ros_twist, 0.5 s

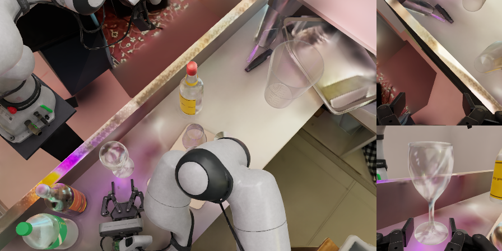R -8 28 66, 67 73 -11, 74 -67 0, 57. L 403 240 312, 30 -20 -93, -74 -67 -9, 86. Camera -26 -257 1213, 25 21 -95, 64 -77 0

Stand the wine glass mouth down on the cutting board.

right_twist: {linear: {x: 0.000, y: 0.000, z: 0.001}, angular: {x: 0.00, y: 0.00, z: 0.00}}
right_gripper: {position: 0.056}
left_twist: {linear: {x: 0.005, y: 0.003, z: 0.002}, angular: {x: 0.00, y: -0.01, z: 0.02}}
left_gripper: {position: 0.086}
